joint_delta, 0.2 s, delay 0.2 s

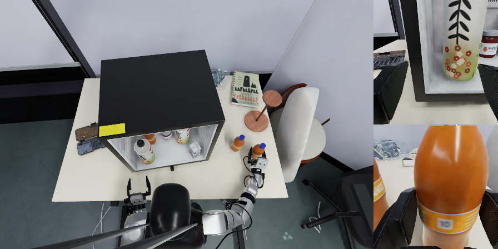R joints -19 -40 -15 45 41 -21 23, 340 -411 79, 98 -18 2, -18 -98 -2, 55. L joints 47 14 -12 -43 3 -23 18, 181 181 127, 98 14 11, 14 -99 -8, 71. Camera 6 -40 1031, 45 0 -89, 0 -100 0

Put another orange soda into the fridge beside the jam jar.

R524484500427508545470459 L500500500500500500500501
